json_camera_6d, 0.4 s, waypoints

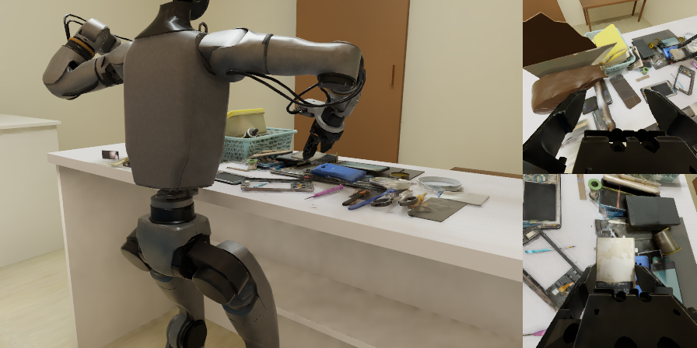R 127 -49 992, -27 68 68, 74 -31 60, 55. L -277 -247 1125, 71 49 50, 49 17 -85, 82. Camera 234, 0 -98 -22
{"right": {"position": [0.127, -0.049, 0.992], "rotation": [-0.616, -0.667, 0.419, 0.739, -0.306, 0.600], "gripper": 0.055}, "left": {"position": [-0.277, -0.247, 1.125], "rotation": [0.509, -0.852, 0.121, 0.490, 0.171, -0.855], "gripper": 0.082}}

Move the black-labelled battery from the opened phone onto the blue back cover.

{"right": {"position": [0.148, -0.045, 0.990], "rotation": [-0.619, -0.660, 0.425, 0.743, -0.319, 0.588], "gripper": 0.045}, "left": {"position": [-0.277, -0.247, 1.125], "rotation": [0.509, -0.852, 0.120, 0.490, 0.172, -0.855], "gripper": 0.082}}
